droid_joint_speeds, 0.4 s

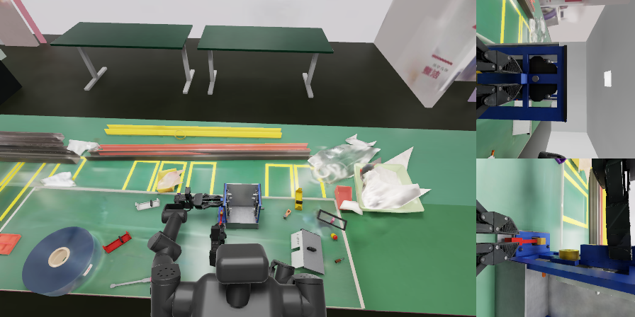R joints -25 -1 74 -80 -48 5 -70, 443 120 38, 87 3 -50, 3 -100 0, 14. L joints -45 22 -37 -32 44 -25 -90, 522 112 193, 4 -100 4, -100 -4 0, 18. Camera -105 0 1324, 64 2 -77, 4 -100 1

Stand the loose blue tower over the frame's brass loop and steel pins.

[-0.09, -0.01, 0.08, 0.04, -0.09, -0.08, -0.03, 1.00, 0.00, 0.01, -0.03, -0.02, 0.03, 0.00, 0.01, 0.97]
